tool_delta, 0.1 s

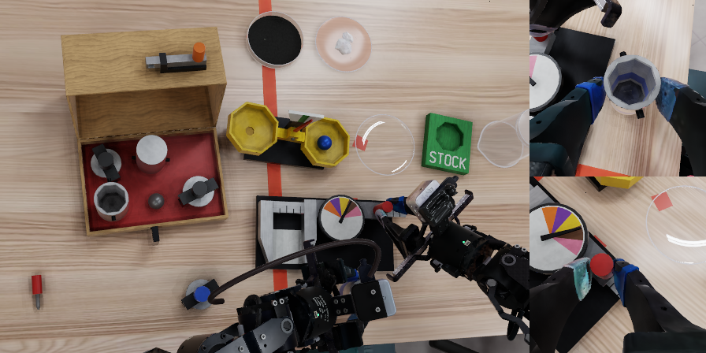R 343 825 137, -50 70 51, 72 0 70, 16. L 293 802 16, 76 62 19, 23 1 -97, 40. Camera 873, 20 96 21, 98 -20 0

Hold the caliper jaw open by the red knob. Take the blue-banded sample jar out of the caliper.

R500500500500500500484 L483501510499499498460
